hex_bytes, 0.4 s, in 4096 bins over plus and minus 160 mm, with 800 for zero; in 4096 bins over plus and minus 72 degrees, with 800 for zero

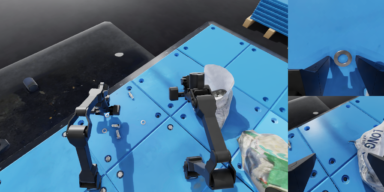R 194 684 473, -6 68 73, 100 0 8, 86. L -253 931 455, -1 100 1, 100 1 -5, 42. Camera 944, -2 84 54, 100 2 0

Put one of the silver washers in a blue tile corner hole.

8008008008008008000008028038037F1800800ACB
